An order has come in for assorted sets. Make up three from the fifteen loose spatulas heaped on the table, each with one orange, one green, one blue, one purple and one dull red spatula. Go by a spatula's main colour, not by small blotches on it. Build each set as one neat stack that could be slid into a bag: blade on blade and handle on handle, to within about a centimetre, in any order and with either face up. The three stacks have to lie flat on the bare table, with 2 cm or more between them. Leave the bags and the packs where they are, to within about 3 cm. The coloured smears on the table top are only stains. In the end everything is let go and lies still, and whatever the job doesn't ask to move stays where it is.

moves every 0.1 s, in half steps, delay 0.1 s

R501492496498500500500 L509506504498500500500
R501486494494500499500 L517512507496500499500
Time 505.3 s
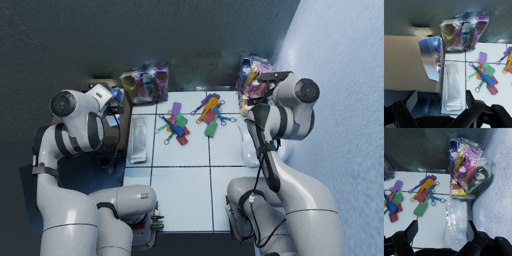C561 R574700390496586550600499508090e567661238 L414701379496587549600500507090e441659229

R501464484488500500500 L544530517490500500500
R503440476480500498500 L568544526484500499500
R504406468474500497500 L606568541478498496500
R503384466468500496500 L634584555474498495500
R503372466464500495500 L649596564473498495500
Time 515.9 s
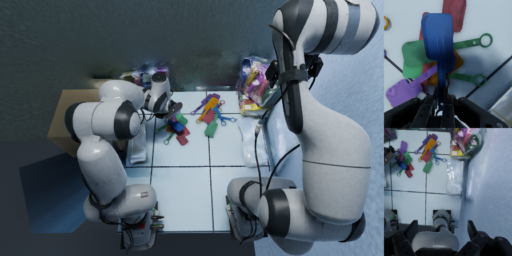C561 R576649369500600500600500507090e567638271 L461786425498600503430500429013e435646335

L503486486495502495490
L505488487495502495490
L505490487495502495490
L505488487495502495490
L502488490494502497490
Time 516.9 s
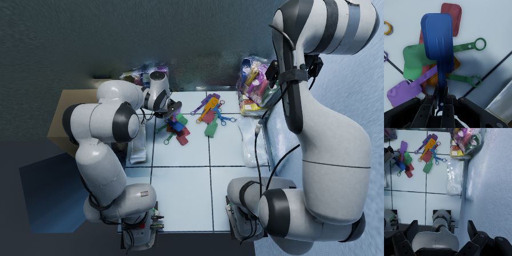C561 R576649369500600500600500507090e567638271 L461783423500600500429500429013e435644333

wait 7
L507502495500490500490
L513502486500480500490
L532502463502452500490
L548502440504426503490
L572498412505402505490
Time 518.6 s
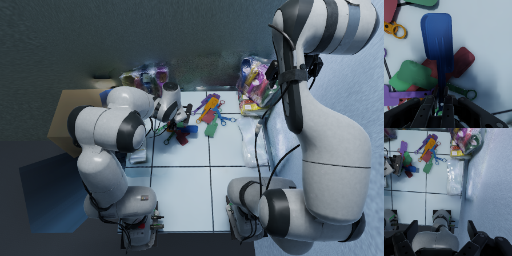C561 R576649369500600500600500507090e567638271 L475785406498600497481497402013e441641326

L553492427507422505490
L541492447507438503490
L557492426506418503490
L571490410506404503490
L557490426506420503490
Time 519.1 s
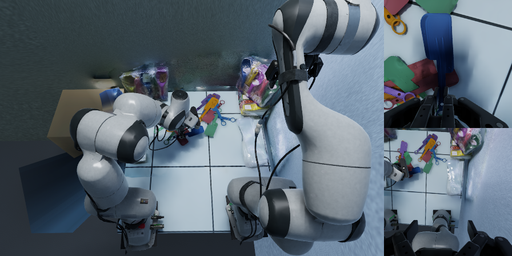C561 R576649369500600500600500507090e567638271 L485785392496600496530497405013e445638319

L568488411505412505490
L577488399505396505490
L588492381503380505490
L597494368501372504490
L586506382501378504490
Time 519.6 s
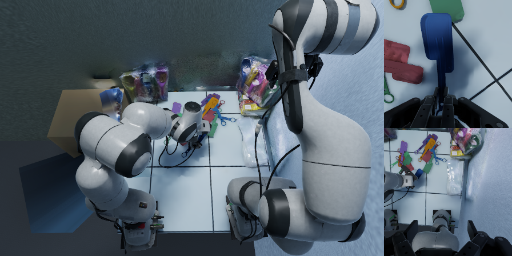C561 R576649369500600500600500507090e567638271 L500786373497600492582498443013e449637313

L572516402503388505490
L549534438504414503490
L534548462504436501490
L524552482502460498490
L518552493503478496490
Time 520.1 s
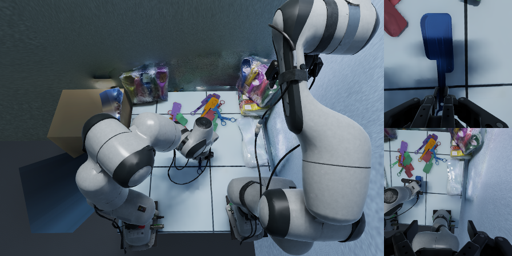C561 R576649369500600500600500507090e567638271 L511789356498600491600501495013e453636309

L516544503502488498490
L513536507502494498490
L511526508
L514520511
L514516511506498499490
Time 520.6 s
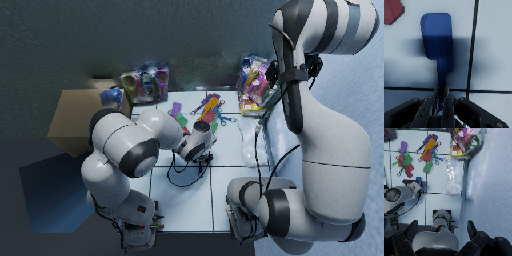C561 R576649369500600500600500507090e567638271 L511796354500599489600500504013e455639315

L514516511506498499490
L514518511506498501490
L515518509
L515520509
L517520509
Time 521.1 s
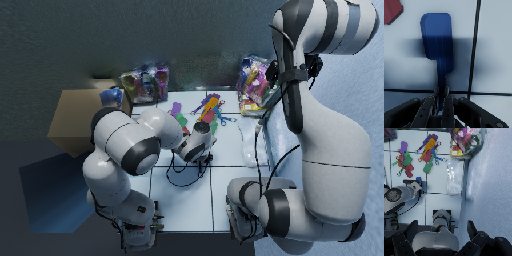C561 R576649369500600500600500507090e567638271 L511797354500599490600501504013e455639317

L518516512
L518514512
L518510512
L518510512
L518510512
L518510512
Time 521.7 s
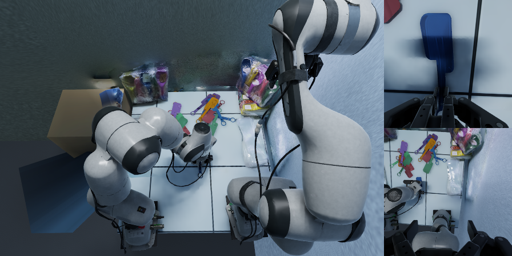C561 R576649369500600500600500507090e567638271 L511798354500600490600501504013e456640318

L517510509
L513510507
L507510503
L502510500
L500500500
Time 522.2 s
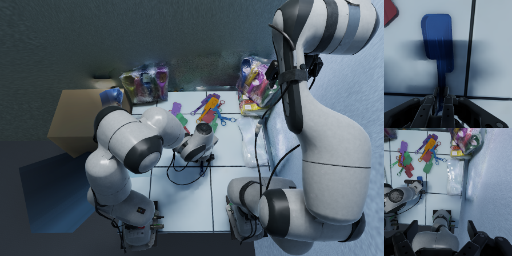C561 R576649369500600500600500507090e567638271 L513798356500600493600501505013e457640319

hold
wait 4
L496494497
L496490497
L496490497500500500516
L496490497500500500516
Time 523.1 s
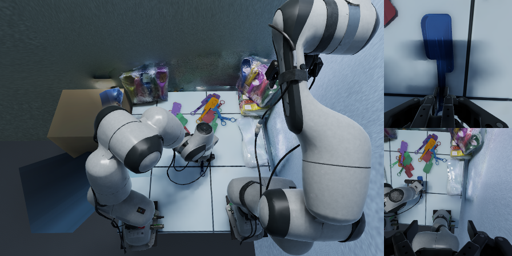C561 R576649369500600500600500507090e567638271 L513798356500600493600500505013e457640319

L496488497500500500516
L500500500500500500508
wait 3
L500496500
L500494500
L500486500
L500476500
L494458509
L486440518
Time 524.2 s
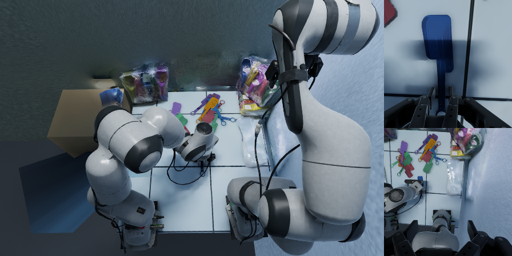C561 R576649369500600500600500507090e567638271 L514798356500600493600500505029e457640319

L465424544502506500500
L446412567504510501500
L419416602506514501500
L402424626506514501500
L391442642504516501500
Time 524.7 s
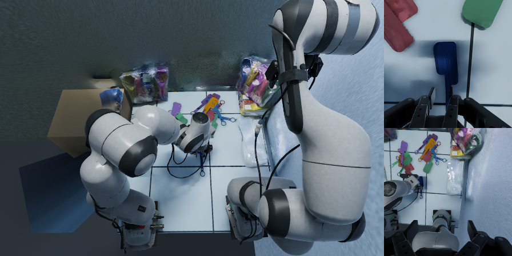C561 R576649369500600500600500507090e567638271 L508790368501600494600500503029e453638316

L390458646504516501500
L392472648504518503500
L398482647502518502500
L404490648502520502500
L405494651500520502500
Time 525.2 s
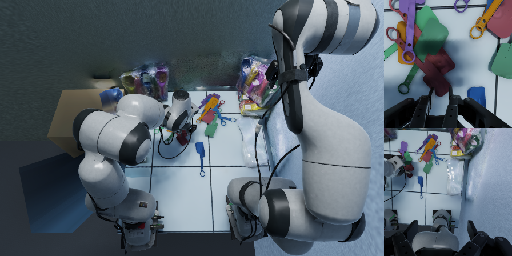C561 R576649369500600500600500507090e567638271 L487784397500600499600500496029e447639320

L419496635500518502500
L430494617500518500500
L453492583500516500500
L471488555500514500500
L486482528498510502500
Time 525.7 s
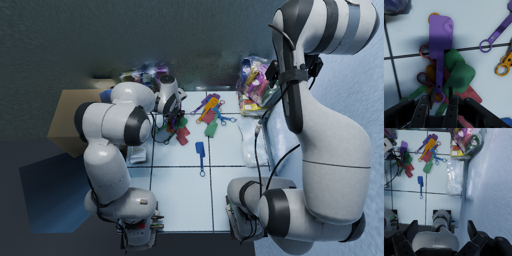C561 R576649369500600500600500507090e567638271 L473786420501600501599499489029e443645333

L494478511498510502500
L495476503498508502500
L496476499500508502500
L496478497500508502500
L494478497498508502500
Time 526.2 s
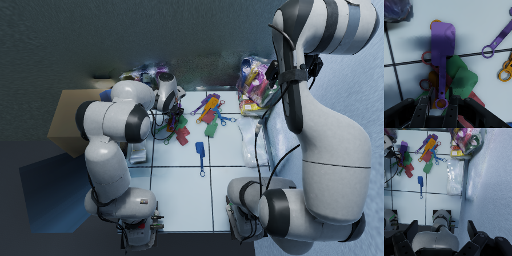C561 R576649369500600500600500507090e567638271 L472786423501600501599499488029e443646335

L497478495498506502500
L497480495
L499484496
L499490496
L499496494
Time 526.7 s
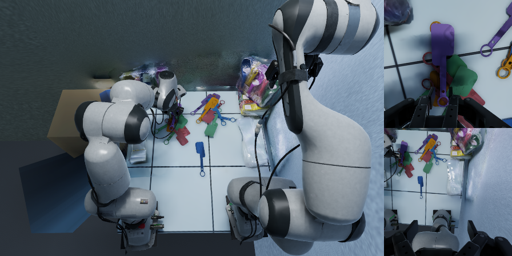C561 R576649369500600500600500507090e567638271 L472784423500600500599500485029e443646334

L497502493
L497504493
L499504494
L499504496
hold
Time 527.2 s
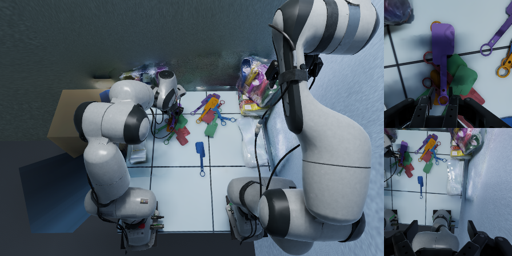C561 R576649369500600500600500507090e567638271 L471783423500600499599500485029e442645334

hold
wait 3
L503510507
L502520513
L505536527
L508550544
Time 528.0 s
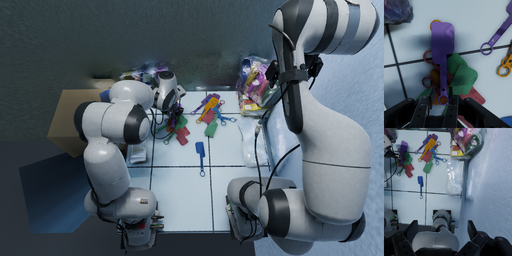C561 R576649369500600500600500507090e567638271 L471784423500600499599500484029e442646334

L509560549
L508564551
L508558544
L507550536
L507538528
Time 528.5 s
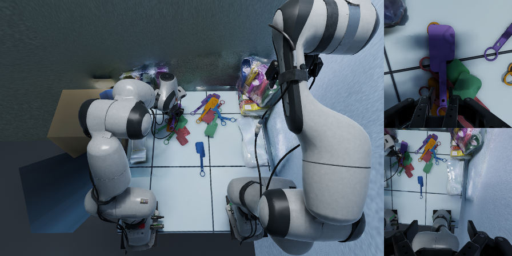C561 R576649369500600500600500507090e567638271 L472790426500600499599500483029e443649339

L505532525
L506526524
L506526524
L506522522
L506522522
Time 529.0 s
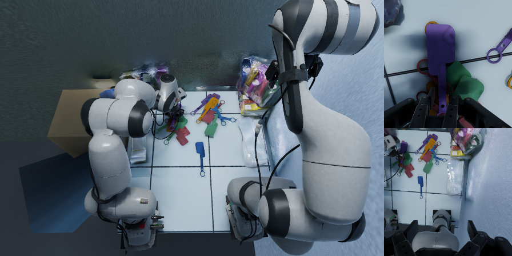C561 R576649369500600500600500507090e567638271 L472794427501600499599499483029e443651342

L506520522
L504518521
L504518521
L504518521
L506516520
L508514514
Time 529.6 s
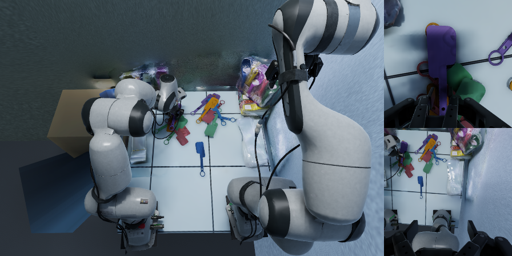C561 R576649369500600500600500507090e567638271 L472795428500600500599500483029e443652343

L506508509
L502502502
L498498498
L497498495
L497498495
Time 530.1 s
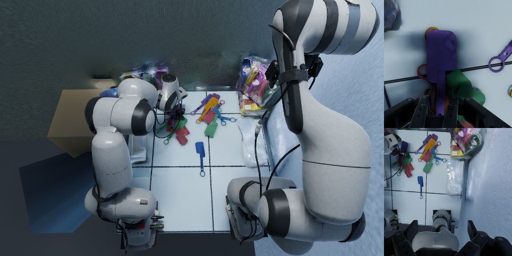C561 R576649369500600500600500507090e567638271 L473797430500600500599500485029e444654345

L497498495
L497498495
L499498496
L499498496
L499498496
L499498496
L497500493500502500471
L497500493500502500471
L497500493500502500472
L500502492500500500485
L500502492500500500485
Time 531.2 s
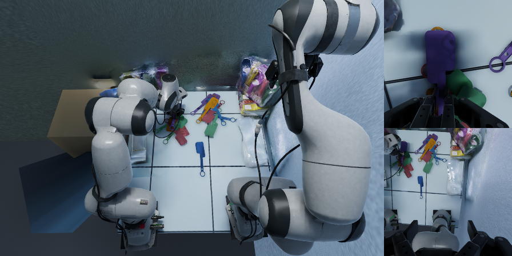C561 R576649369500600500600500507090e567638271 L472796430500600500599500485015e444654345

L500502492500500500486
L500492492
L499482494
L499464494
L501446496
L500434498
L501428496
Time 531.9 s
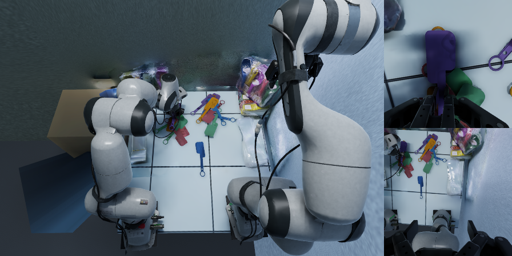C561 R576649369500600500600500507090e567638271 L472795430499600500599501484014e444653344

L503438494
L503448493
L503464493
L505474493
L505480493
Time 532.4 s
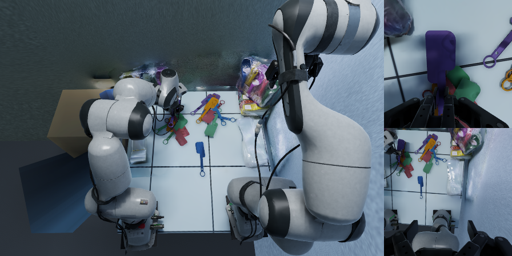C561 R576649369500600500600500507090e567638271 L472787430498600501599502484014e444649339

L507482495
L507482495
L507482495
L507482495
L507482495
L505484497
L504488499
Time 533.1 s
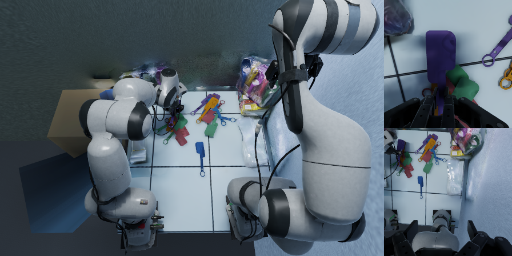C561 R576649369500600500600500507090e567638271 L472785429498600501599502485014e443648338

L502494500
hold
hold
L500504500
L500504502
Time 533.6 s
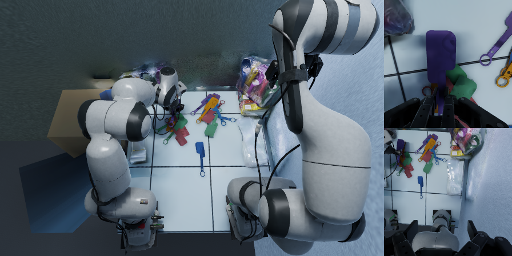C561 R576649369500600500600500507090e567638271 L472784429500600500599500485014e443648337

L500504502
L500504502
L500504502
L500504502
L500504502
hold
L509504494
L517502485
L540502463500496500490
L558498442502492498490
L589494409504488501490
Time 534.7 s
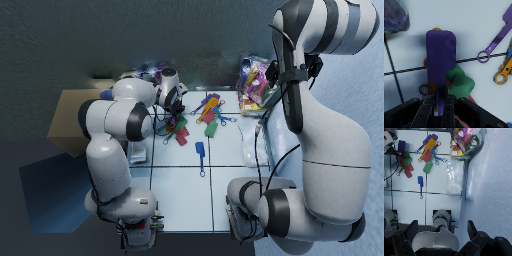C561 R576649369500600500600500507090e567638271 L475785426500600499599500484014e444647337

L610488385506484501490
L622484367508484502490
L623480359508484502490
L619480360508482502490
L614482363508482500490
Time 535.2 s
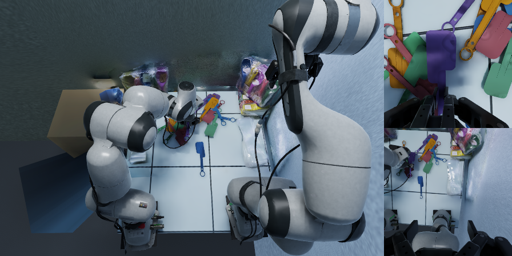C561 R576649369500600500600500507090e567638271 L497786405500600498599500490014e450644329

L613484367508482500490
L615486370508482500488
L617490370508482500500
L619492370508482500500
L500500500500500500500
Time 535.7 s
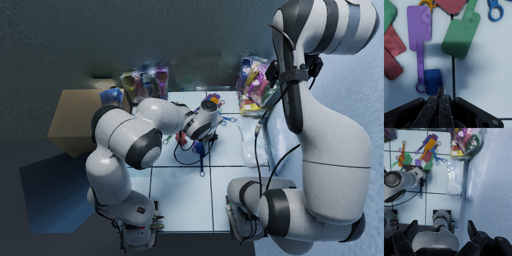C561 R576649369500600500600500507090e567638271 L520786378500600498600500499000e456641320

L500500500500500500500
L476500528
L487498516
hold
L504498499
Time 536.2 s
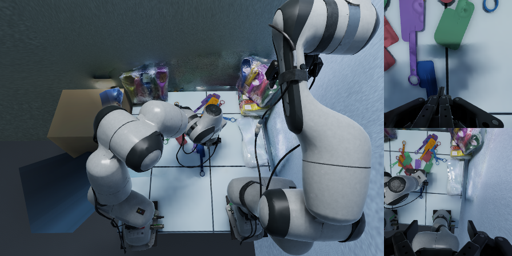C561 R576649369500600500600500507090e567638271 L522786376499600498600501500000e457641319

L504498499
L495498503500500500536
L486496509500502500536
L458494526502504500535
L431490542502506500523
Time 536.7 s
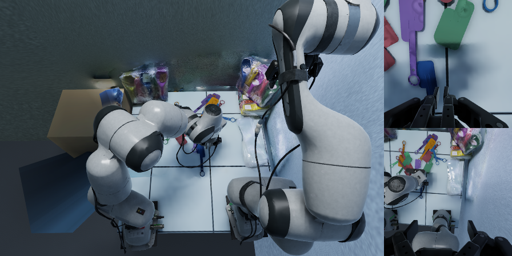C561 R576649369500600500600500507090e567638271 L521786376500600498600500499019e456640319

L408486553504506499510
L397480557504506499500
L414478544506506499500
L437478531506504499500
L467482514506502499500
